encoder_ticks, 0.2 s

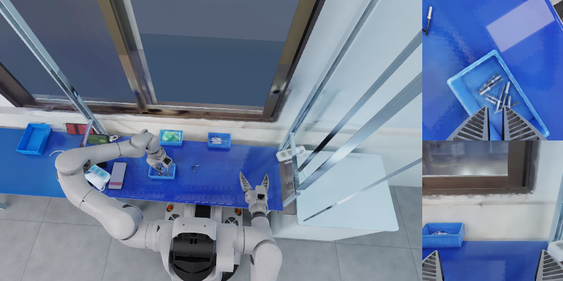R joints -144 4 8 -166 5 -25 7, 349 -255 196, 92 1 -39, 0 -100 -2, 119. L joints -43 64 135 -125 -7 24 -61, 409 240 83, 0 0 -100, -85 53 -1, 16. Camera -99 -42 1415, 46 1 -89, 5 -100 1
407,2098,2141,162,2104,1768,2129,119,1560,2772,3589,624,1973,2326,1351,16

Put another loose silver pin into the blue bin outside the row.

407,2098,2141,162,2104,1768,2129,119,1599,2662,3530,644,1928,2348,1365,17
